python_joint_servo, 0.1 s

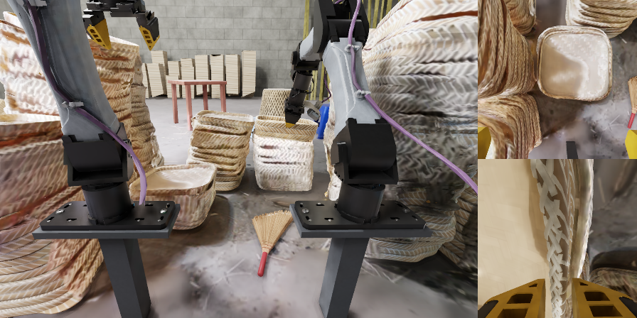R joints -2 133 115 -57 -9 96, 510 -206 310, 25 14 -96, -96 14 -23, 14. L joints 12 76 97 -84 5 12, 270 255 552, 46 1 -89, -1 -100 -1, 93. Camera -310 -2 485, 93 -1 -37, -1 -100 1
right.servo_j([-0.043, 2.327, 2.003, -1.002, -0.159, 1.673])
right.gripper.move(0.014)
left.servo_j([0.217, 1.332, 1.687, -1.459, 0.092, 0.211])
left.gripper.move(0.093)

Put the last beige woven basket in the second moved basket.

right.servo_j([-0.041, 2.316, 1.994, -1.000, -0.158, 1.675])
right.gripper.move(0.013)
